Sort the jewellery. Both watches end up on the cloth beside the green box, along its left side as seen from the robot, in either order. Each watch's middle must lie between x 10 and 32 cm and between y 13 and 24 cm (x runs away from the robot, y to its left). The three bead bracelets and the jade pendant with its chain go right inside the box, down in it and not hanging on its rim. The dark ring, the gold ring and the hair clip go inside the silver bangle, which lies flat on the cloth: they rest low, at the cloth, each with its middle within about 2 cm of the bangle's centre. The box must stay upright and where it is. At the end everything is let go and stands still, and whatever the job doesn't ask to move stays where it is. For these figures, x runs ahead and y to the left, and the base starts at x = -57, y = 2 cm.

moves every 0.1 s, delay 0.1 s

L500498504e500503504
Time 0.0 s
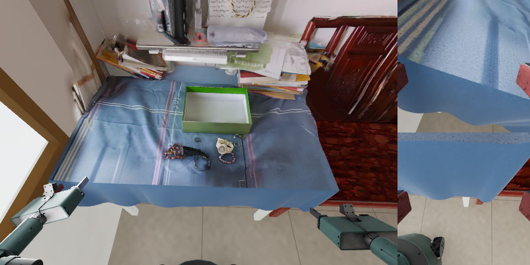C554 R602662289497577563600502502088e615616171 L395660310499553585595475517086e406626177 E500554

L499490515501501501500e498511515
R498501499 L499479530502502502500e496520531
L500468541503502502500e495525546
L501458548505503503500e494526558
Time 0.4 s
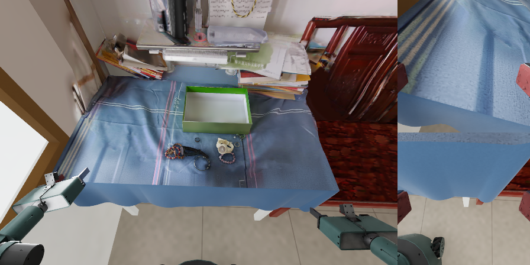C554 R602662289497577563600502502088e615616171 L395654319500552586596477514086e405631187 E500554

L502449550506504504500e494524567
L502442547505504504500e493518573
L502440541505504505500e493511573
L502443533505504505500e494504567
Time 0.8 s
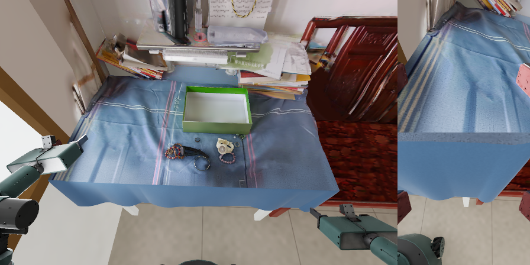C554 R602662289497577563600502502088e615616171 L396632340502546589598483507086e402640215 E500554

L502449524504504504500e495499558
L501460516503503503500e496496544
L499476509502502502500e498497525
L499491503e499499508
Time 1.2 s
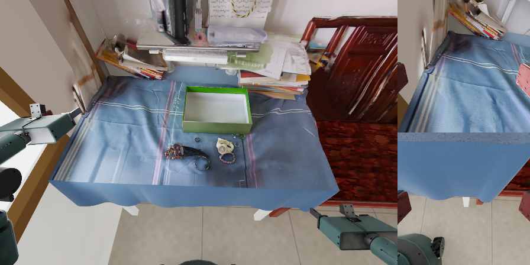C554 R602662289497577563600502502088e615616171 L398612350505540591599488500086e401640237 E500554

hold
L498502499
L498502499
L498501499
hold
B501495495
B501490490
B502486485
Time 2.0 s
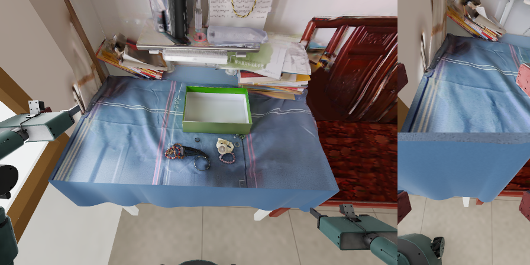C554 R602662289497577563600502502088e616616171 L398611350505540591599489499086e401640240 E500554

B503483482
B504482481
B504482480
B504482480
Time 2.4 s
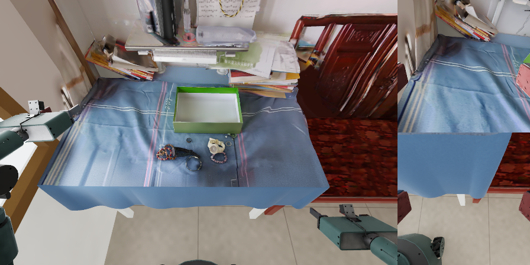C554 R603657290498577563600502501088e615611172 L399606353506540591599489498086e401635242 E500554

B504482480
B504482480
B504482481
B504482481
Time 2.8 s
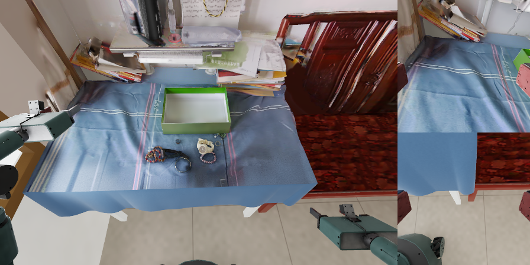C555 R606659285498577563600502501088e618613167 L402608349506540591599489498086e404637238 E500554

B504482480
B505482480
B505482480
B505482480
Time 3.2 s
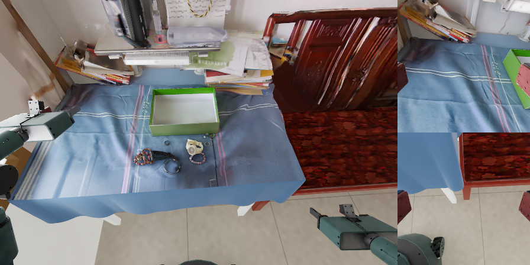C554 R605658288498577563600502501088e617612170 L401607351506540591599489498086e403636241 E500554

B504482481
B504482481
B504482481
B504482480
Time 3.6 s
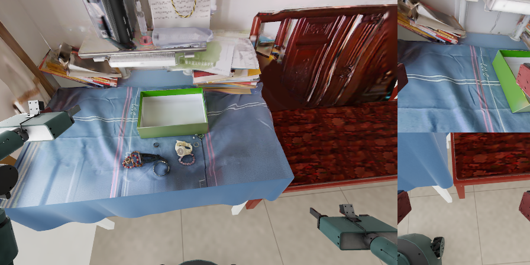C555 R606659280498577563600502501088e617614162 L402609344507540591599489498086e403637234 E500554

B504482480
B504482480
B504482480
B504482480
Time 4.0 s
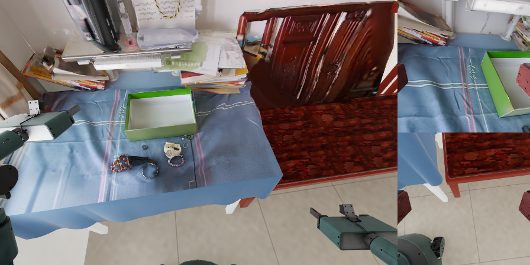C554 R602657290497577563600502502088e615611172 L398606351506540591599489499086e401635241 E500554

B504483481
B504483481
B504483481
B504482480
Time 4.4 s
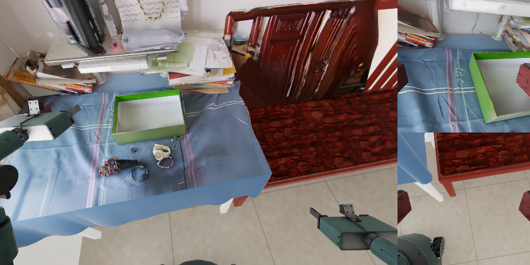C555 R601660282498577563600502501088e613615164 L398609346506540591599489498086e399638236 E500554

B504482480
B504482480
B503482480
B503482481
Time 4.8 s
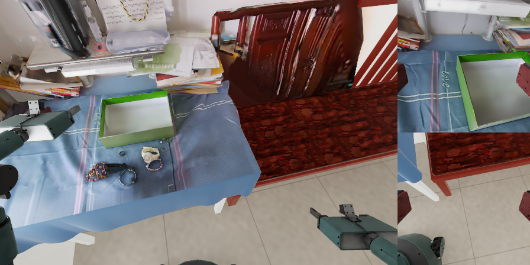C554 R604658288498577563600502502088e617612170 L400607350506540591599489498086e402636239 E500554

B503482481
B502482481
B502481480
B502481480
